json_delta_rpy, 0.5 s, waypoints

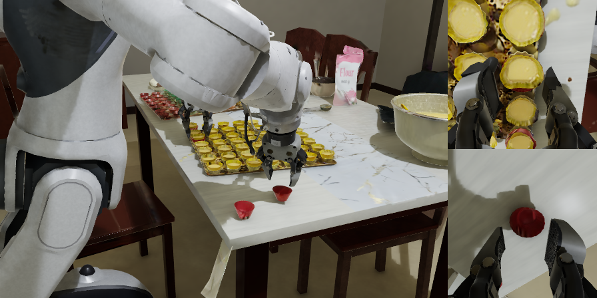R 360 -213 56, 20 27 -94, 79 -61 -1, 45. L 284 169 39, -3 -34 -94, -100 7 0, 43. Camera -46 -941 450, 32 87 -37, 94 -35 0

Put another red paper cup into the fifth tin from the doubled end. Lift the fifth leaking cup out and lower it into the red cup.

{"right": {"position": {"x": -0.1, "y": 0.1, "z": 0.0}, "grip": 0.36}, "left": {"position": {"x": -2.7, "y": -26.5, "z": 21.2}, "rotation": {"roll": 0.1, "pitch": 0.0, "yaw": -0.4}, "grip": 0.37}}
